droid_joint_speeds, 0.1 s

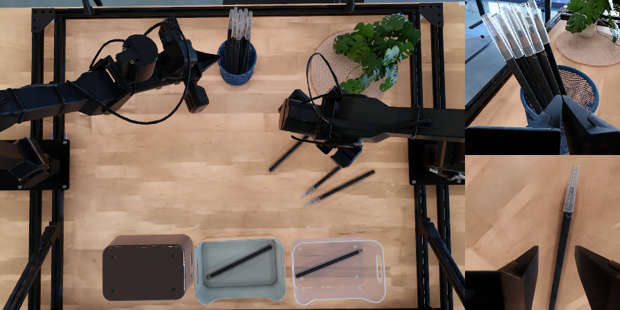R joints -11 96 61 -50 3 120, 67 -161 62, 5 7 -100, -67 -74 -9, 27. L joints 32 97 42 31 10 4, 216 50 131, 32 -86 -40, -94 -35 0, 0. Camera -19 12 859, 4 1 -100, -2 -100 -1

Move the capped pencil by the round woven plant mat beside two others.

[0.01, 0.09, 0.01, -0.04, -0.12, 0.33, 0.62, 0.00, 0.00, 0.00, 0.00, 0.00, 0.00, 1.00]
